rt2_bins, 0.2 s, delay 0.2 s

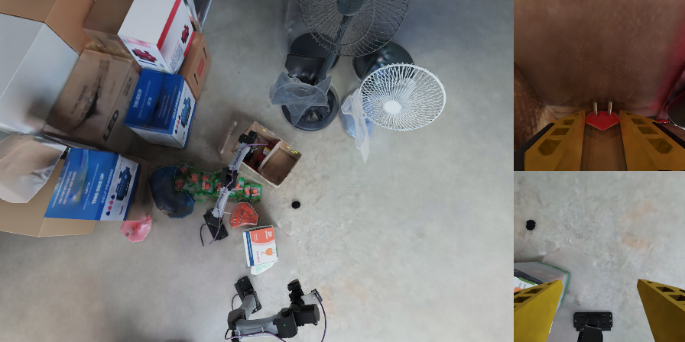R 275 -271 308, 48 0 -88, -1 -100 0, 93. L 347 532 24, -18 -8 -98, 40 -92 0, 40. Camera 224 114 1452, 11 21 -97, 89 -45 0

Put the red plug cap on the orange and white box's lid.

0 128 128 128 128 128 128 0 126 127 172 141 113 128 255
